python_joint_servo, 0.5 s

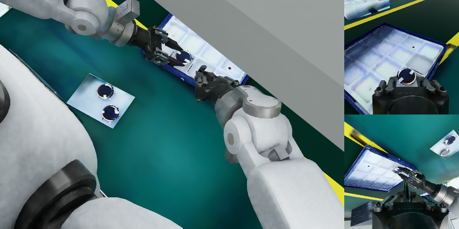R joints -6 28 -58 125 -100 25 -6, 397 -12 196, 34 72 -61, -80 56 21, 13. L joints 23 -27 57 -105 -64 13 -10, 476 122 35, 55 -50 -67, -67 -74 -1, 45. Camera 15 -307 985, 31 31 -90, 71 -70 0
right.servo_j([-0.100, 0.485, -1.011, 2.173, -1.744, 0.443, -0.097])
right.gripper.move(0.013)
left.servo_j([0.407, -0.477, 0.999, -1.832, -1.123, 0.224, -0.166])
left.gripper.move(0.045)

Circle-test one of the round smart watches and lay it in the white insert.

right.gripper.move(0.000)
left.servo_j([0.414, -0.486, 1.005, -1.816, -1.122, 0.217, -0.163])
left.gripper.move(0.060)
